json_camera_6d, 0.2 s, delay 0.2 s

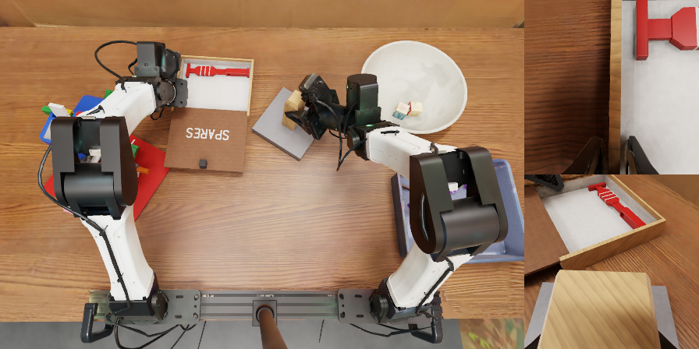R 80 -161 805, -73 -32 61, 56 -79 26, 42. L -230 -220 891, 2 -23 97, 100 6 0, 11. Camera 816, 1 -30 -95
{"right": {"position": [0.080, -0.161, 0.805], "rotation": [-0.398, -0.528, -0.750, 0.557, -0.789, 0.259], "gripper": 0.042}, "left": {"position": [-0.230, -0.220, 0.891], "rotation": [0.062, -0.971, -0.230, 0.998, 0.064, -0.001], "gripper": 0.011}}

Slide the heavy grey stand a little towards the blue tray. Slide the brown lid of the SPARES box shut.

{"right": {"position": [0.105, -0.153, 0.815], "rotation": [-0.402, -0.580, -0.708, 0.603, -0.750, 0.271], "gripper": 0.000}, "left": {"position": [-0.232, -0.219, 0.869], "rotation": [0.056, -0.968, -0.244, 0.998, 0.058, 0.000], "gripper": 0.026}}
